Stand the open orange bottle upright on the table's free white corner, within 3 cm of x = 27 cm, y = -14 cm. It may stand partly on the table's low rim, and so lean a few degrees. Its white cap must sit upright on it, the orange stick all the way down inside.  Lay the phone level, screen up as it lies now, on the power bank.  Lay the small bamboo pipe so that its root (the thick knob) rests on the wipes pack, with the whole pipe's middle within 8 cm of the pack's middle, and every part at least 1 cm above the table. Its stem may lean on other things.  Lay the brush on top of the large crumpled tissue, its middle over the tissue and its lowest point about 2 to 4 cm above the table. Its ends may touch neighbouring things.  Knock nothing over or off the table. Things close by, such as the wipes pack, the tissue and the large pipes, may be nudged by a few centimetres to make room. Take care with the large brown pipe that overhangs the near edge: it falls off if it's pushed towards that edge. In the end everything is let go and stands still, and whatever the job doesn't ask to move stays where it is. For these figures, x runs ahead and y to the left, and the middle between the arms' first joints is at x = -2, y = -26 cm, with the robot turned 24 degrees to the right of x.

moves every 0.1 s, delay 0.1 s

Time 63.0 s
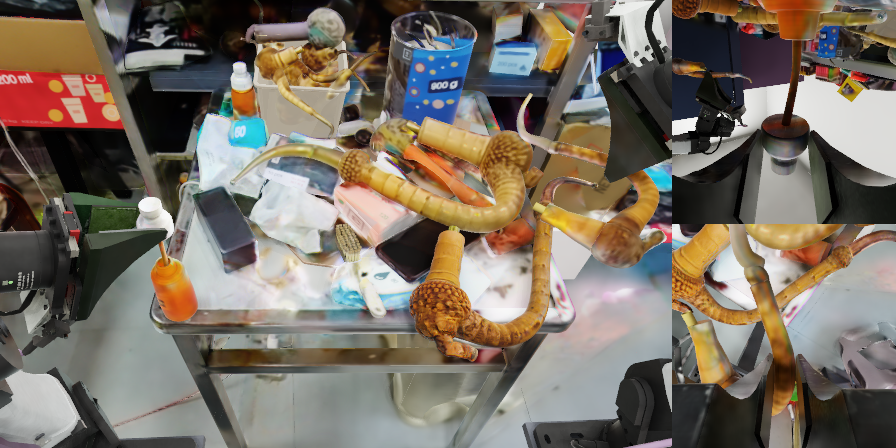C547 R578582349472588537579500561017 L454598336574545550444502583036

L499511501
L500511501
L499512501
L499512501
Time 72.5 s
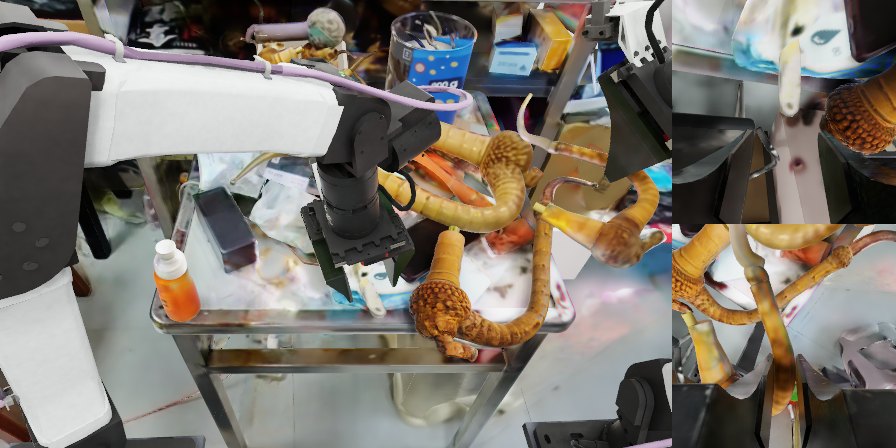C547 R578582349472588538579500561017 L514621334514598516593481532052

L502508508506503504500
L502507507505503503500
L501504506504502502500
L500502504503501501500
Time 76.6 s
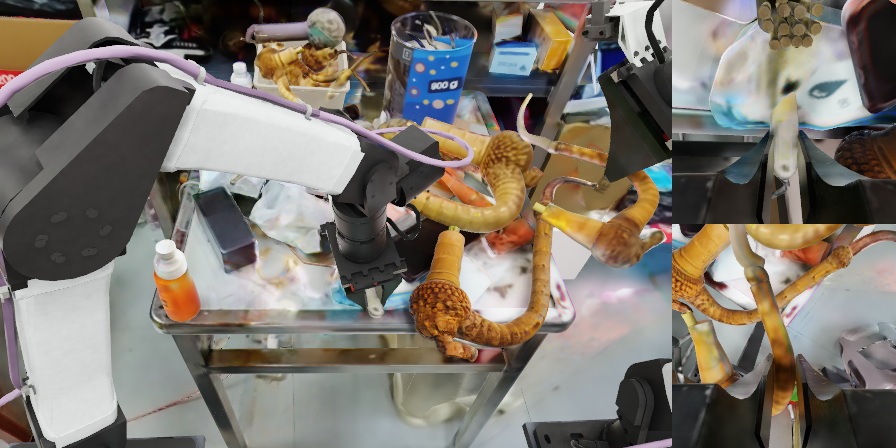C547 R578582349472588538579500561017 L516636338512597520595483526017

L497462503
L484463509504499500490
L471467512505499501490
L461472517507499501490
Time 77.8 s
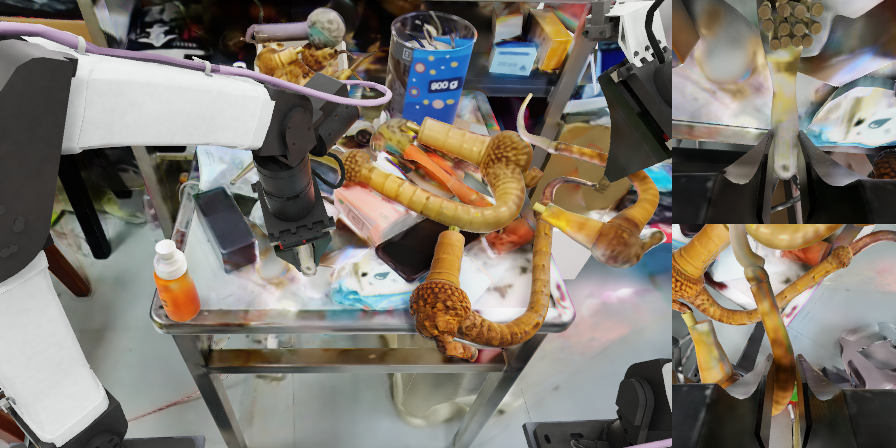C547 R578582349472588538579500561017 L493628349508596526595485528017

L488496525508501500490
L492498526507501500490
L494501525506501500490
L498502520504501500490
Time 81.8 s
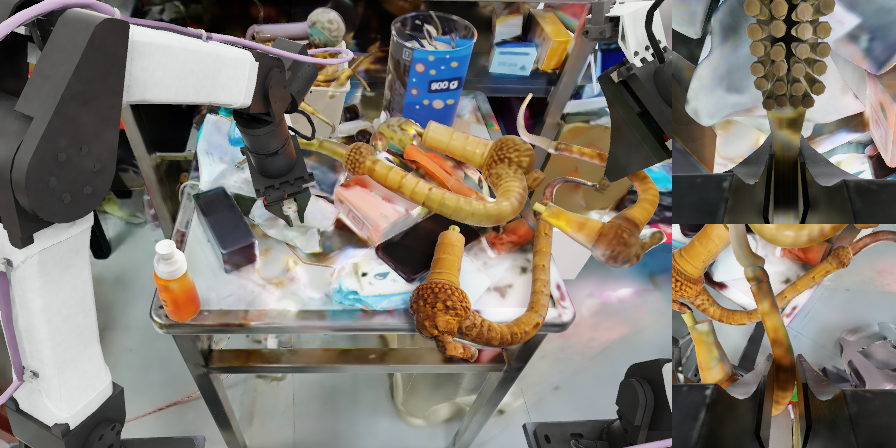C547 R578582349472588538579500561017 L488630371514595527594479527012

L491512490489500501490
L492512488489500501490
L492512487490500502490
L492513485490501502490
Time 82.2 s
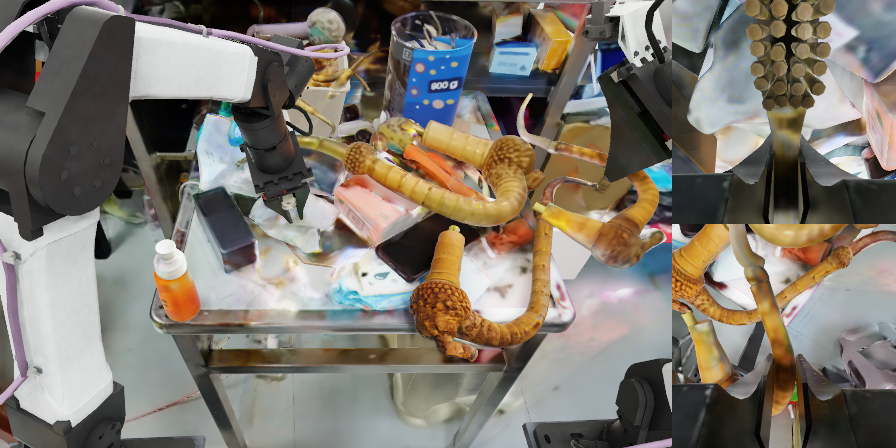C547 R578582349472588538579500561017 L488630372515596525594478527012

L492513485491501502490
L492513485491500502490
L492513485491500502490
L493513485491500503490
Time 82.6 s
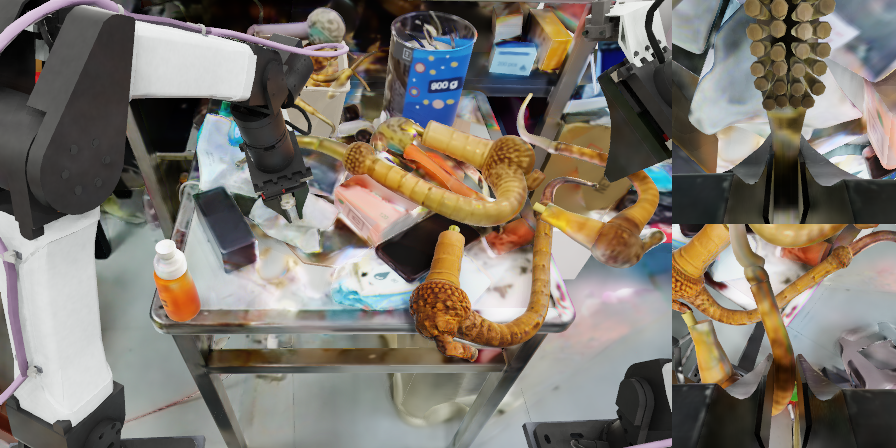C547 R578582349472588538579500561017 L487630372515596525594478527012

L493513485492500503490
L493513486492499503490
L493513486492499502490
L493513486492499502490
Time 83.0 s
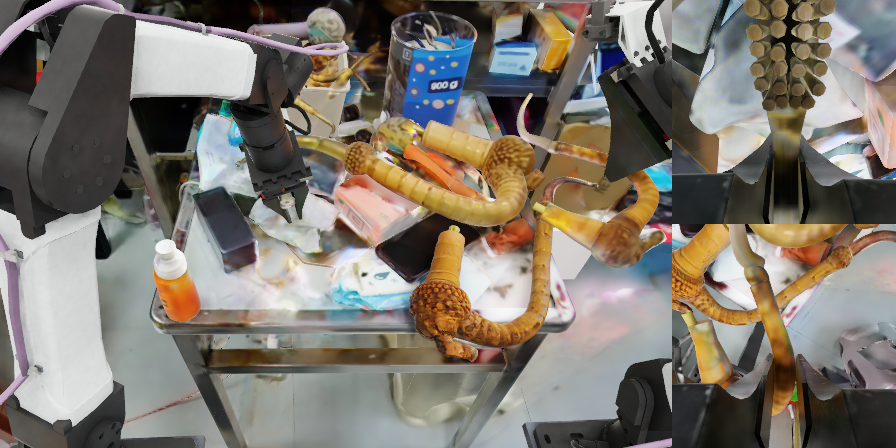C547 R578582349472588538579500561017 L487630372515596524594478526012

L495510488494499505490
L496507490496499508490
L496505491498498511490
L497503493500498514490
L493504492501497520490
L492504490500495524490
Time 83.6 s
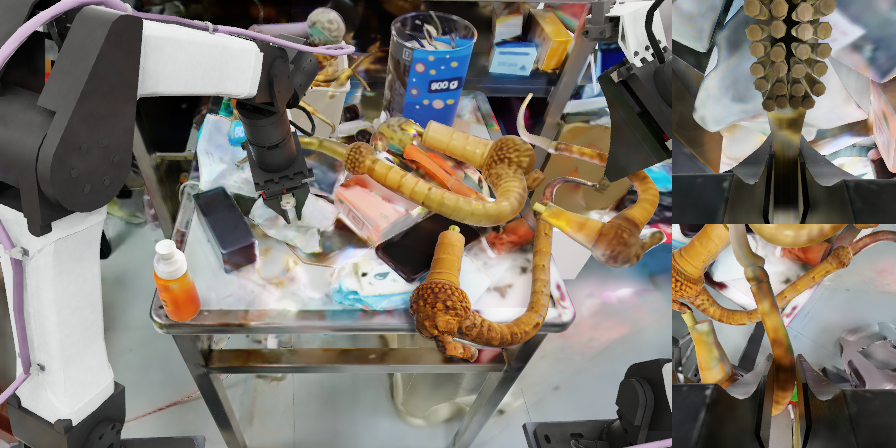C547 R578582349472588538579500561017 L487631372509597523595485526012

L492503491500495521490
L490503491501495520490
L487503490501495520490
L489503491501496516490
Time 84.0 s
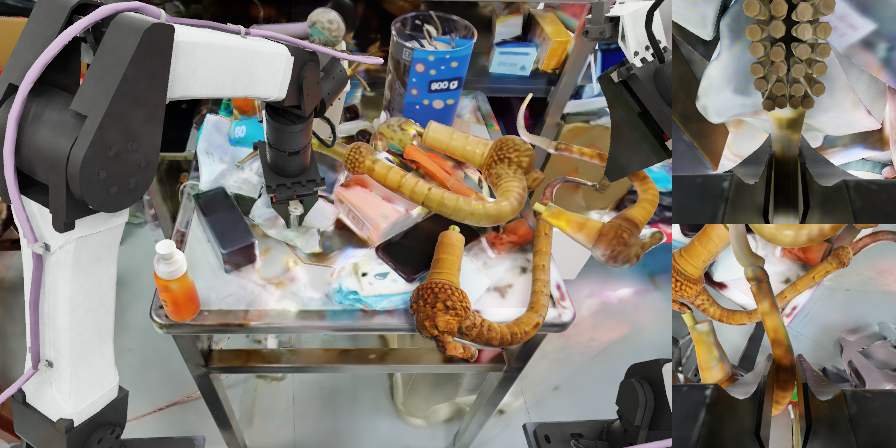C547 R578582349472588538579500561017 L486632370493597523596501527012

L491502493501496512490
L492501494501497508490
L494500495501497506490
L495500495501498506490
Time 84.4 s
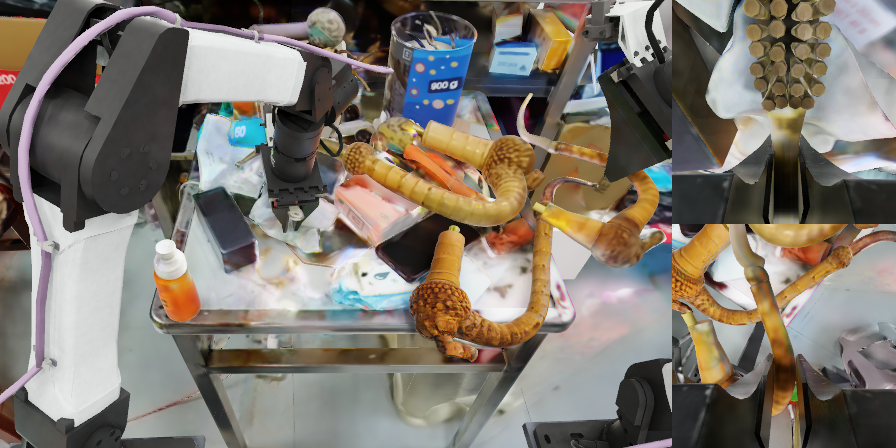C547 R578582349472588538579500561017 L485633369485596523595508529012

L495500496501498505490
L496500496501498505490
L497500497501498504490
L498499498501499503490
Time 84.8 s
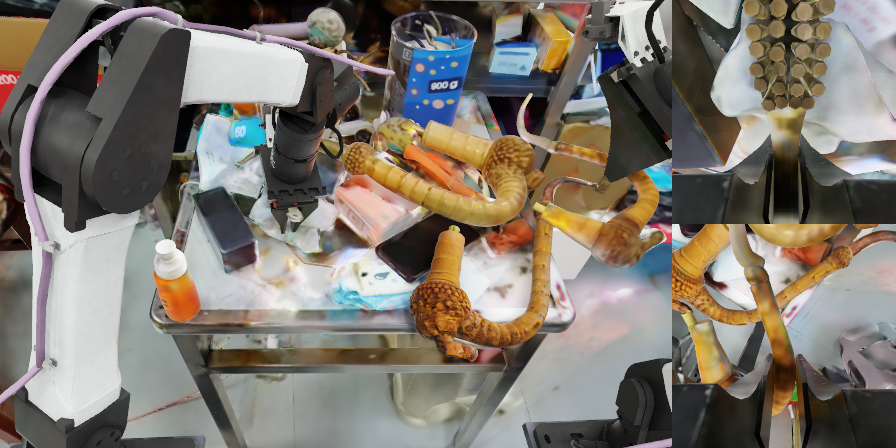C547 R578582349472588538579500561017 L484633369482596522595511530012

L498499499
hold
hold
hold
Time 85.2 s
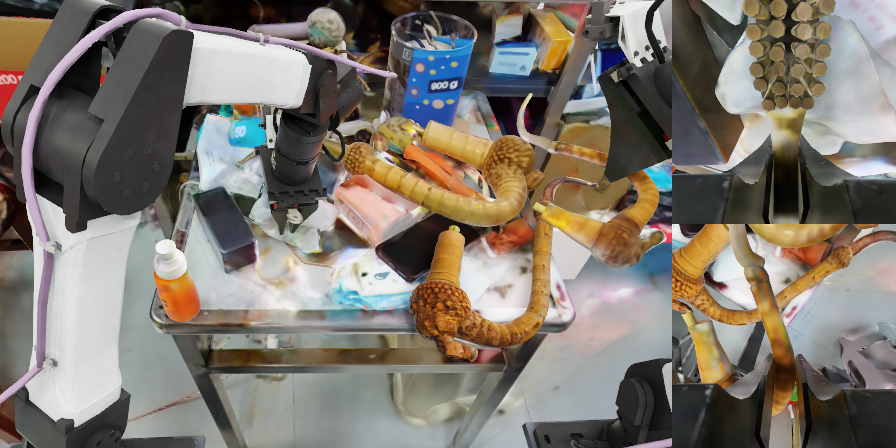C547 R578582349472588538579500561017 L484633368480595523594513531012

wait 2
L500500499500500500519
L500500500500500500519
L500500499500500500516
hold
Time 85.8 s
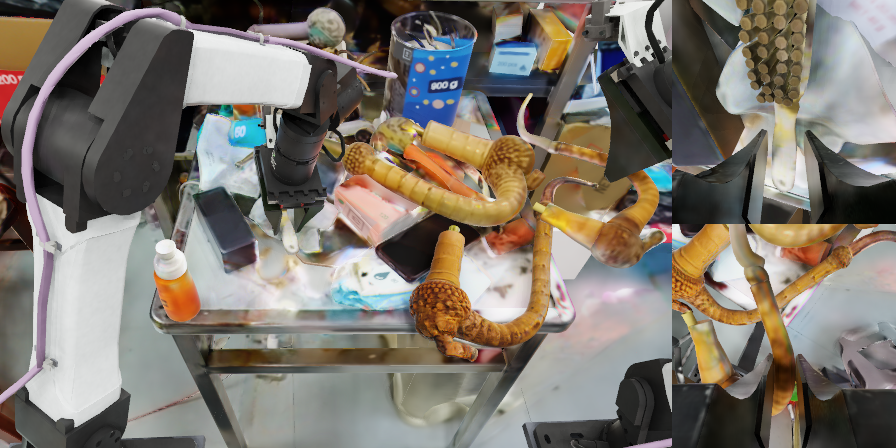C547 R578582349472588538579500561017 L484633368479595523594513531030

hold
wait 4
L502490499
L503482497
L505473496
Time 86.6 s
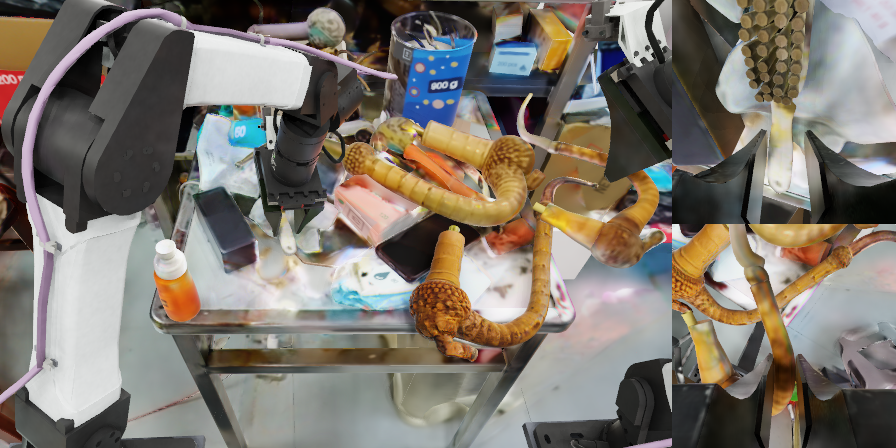C547 R578582349472588538579500561017 L484633367479595522594514531030

L507465498
L509460499504502497500
L508459497506505496500
L509464495509510494500
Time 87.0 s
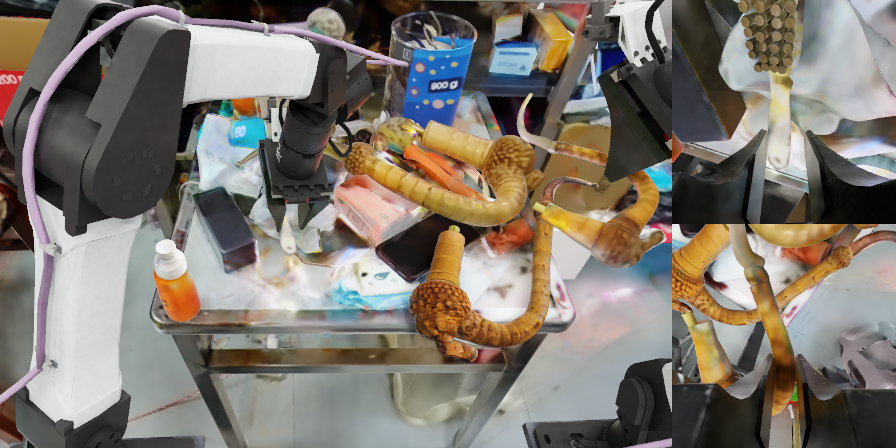C547 R578582349472588538579500561017 L486628366479595522594514529030

L511470496512515492500
L512478496513519491500
L515484501514522490500
L520486506516523488500
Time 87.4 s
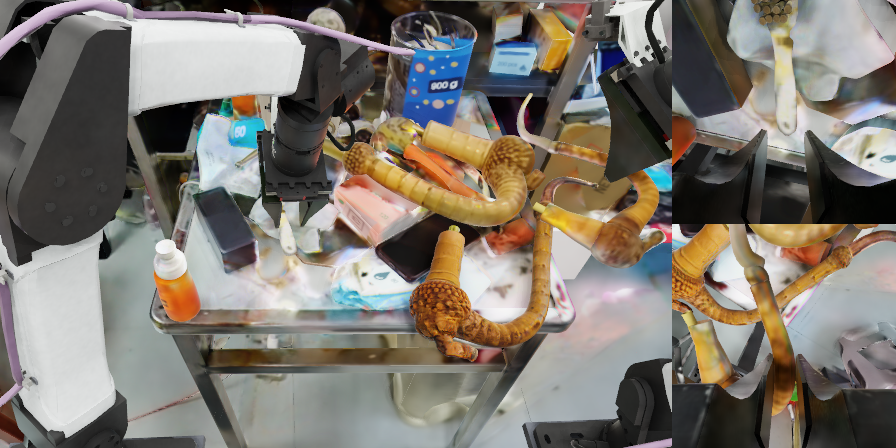C547 R578582349472588538579500561017 L486621361485594530598509519030

L524485508517524487500
L523485510514519488500
L524483512514518488500
L523484512514517488500
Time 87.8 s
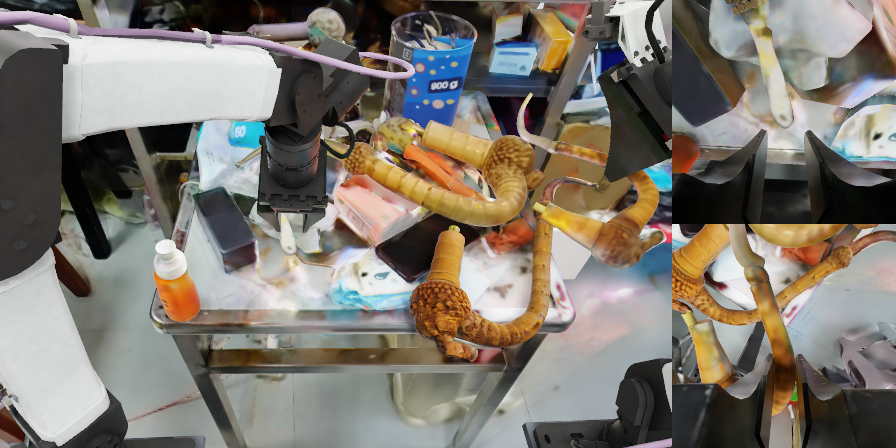C547 R578582349472588538579500561017 L488620359497591540600503502030

L522485508513517489500
L523482507513518488500
L525481509514518487500
L524481508514518487500
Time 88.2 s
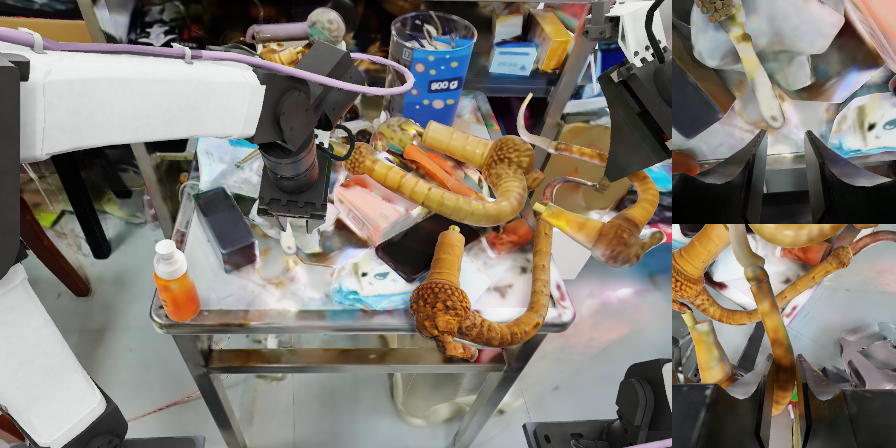C547 R578582349472588538579500561017 L490619358506588546599498490030

L522482509512515489500
L521482511510511490500
L519483512509508492500
L516485511507506492500
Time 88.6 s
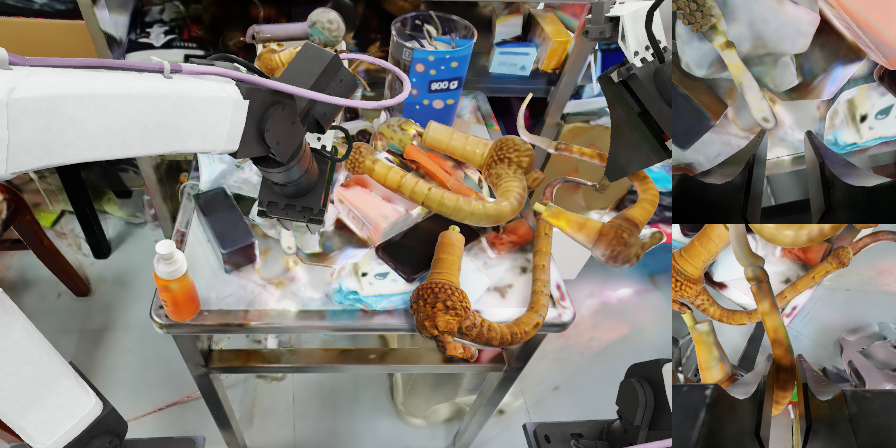C547 R578582349472588538579500561017 L492618357515586550598495480030

L515486510507505493500
L514486509506505493500
L512487509506504494500
L509490507504503495500
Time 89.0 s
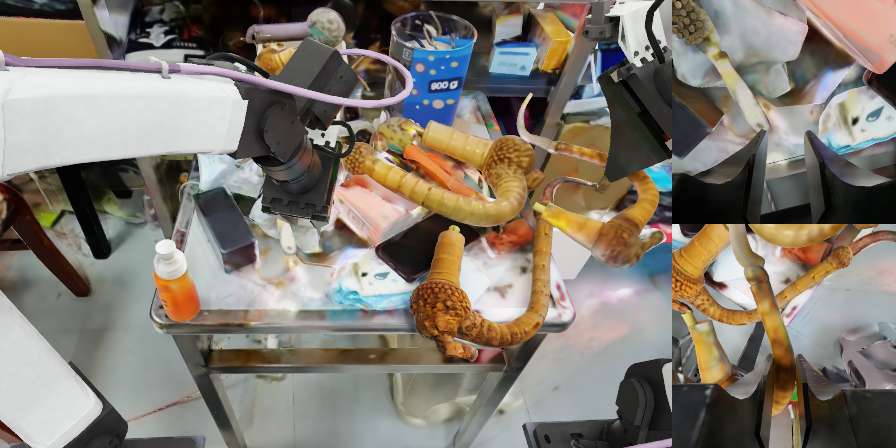C547 R578582349472588538579500561017 L494617359519584552597493477030

L506494505503501497500
L503497503
L501498502
L499499501
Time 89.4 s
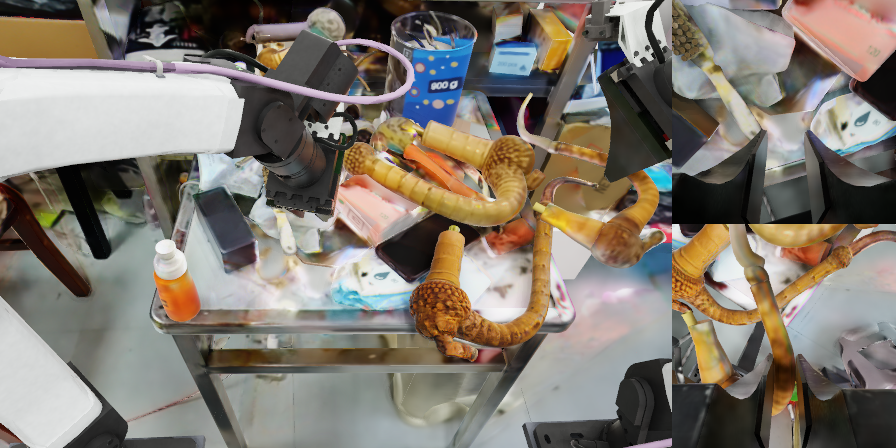C547 R578582349472588538579500561017 L496615360522581554596490475030

hold
hold
L507502495504506498540
L514505491507512495540
L521508486510518493540
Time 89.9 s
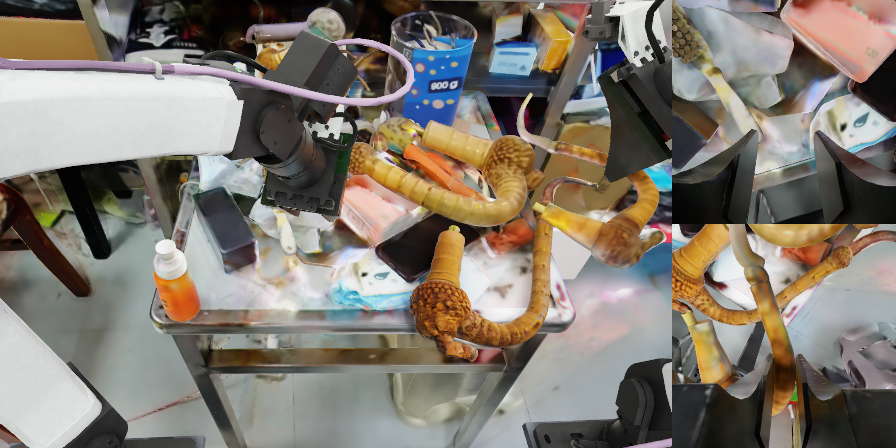C547 R578582349472588538579500561017 L497615360524580555596490473057

L526508487512520492518
L529505490514521491511
L531503491515522490500
L531501492516522489500
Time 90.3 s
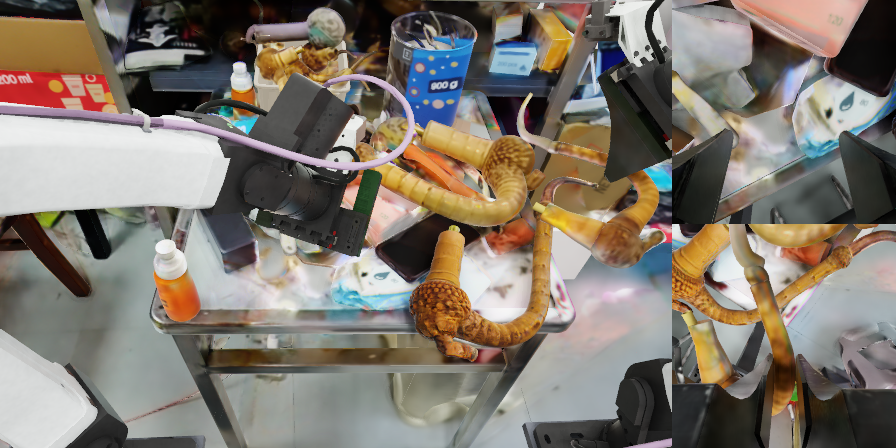C547 R578582349472588538579500561017 L502620354539573556588488454086

L532500492516522489500
L533499492516522489500
L533498492516522488500
L531500496514518490500
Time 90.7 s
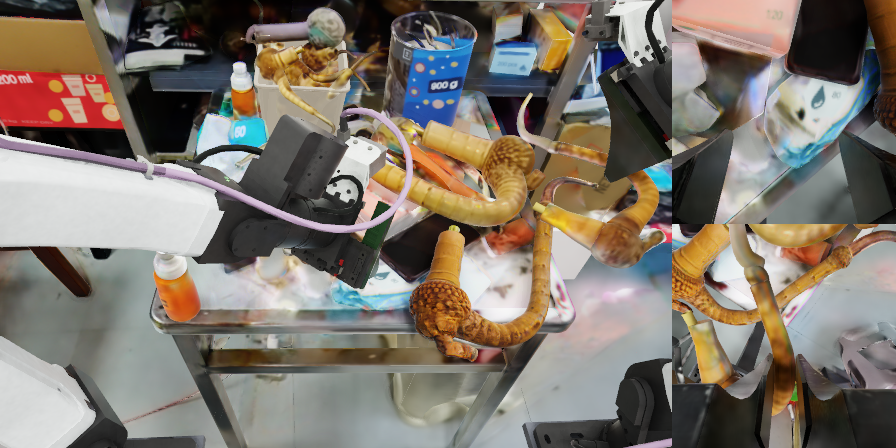C547 R578582349472588538579500561017 L509623350556563554576488436086

L528502499511514492500
L525506503508509494500
L520511504504505497500
L514513503502503498500
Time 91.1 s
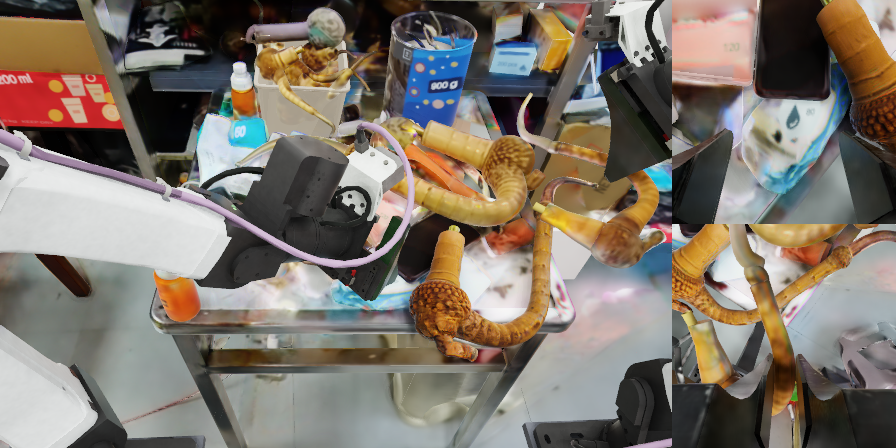C547 R578582349472588538579500561017 L516623349567553552566490425086

L510510502
L509508503
L509510502
L509513502
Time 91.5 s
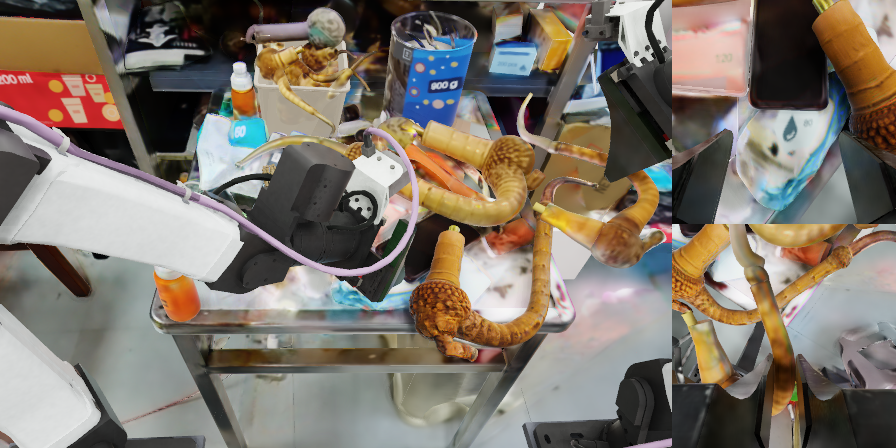C547 R578582349472588538579500561017 L519625350568551552565490425086

L510513502
L509510502
L508507502
L507504503
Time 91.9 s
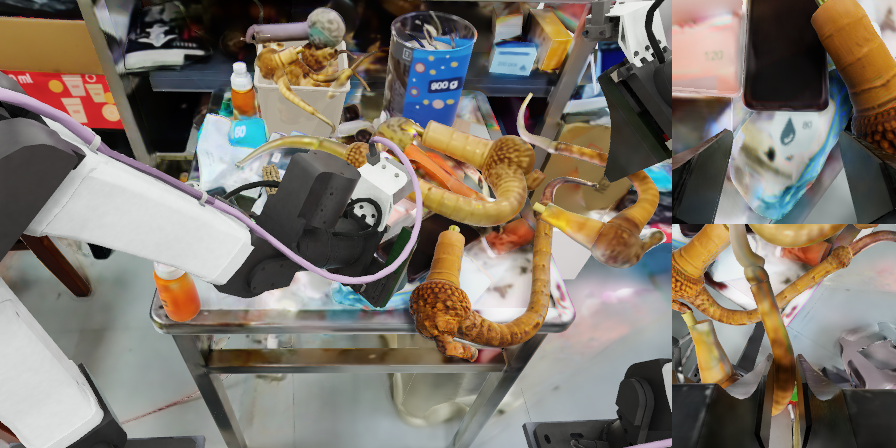C547 R578582349472588538579500561017 L520628350568552551564490424086

L506503503
L505504502
L505504502
L505504502
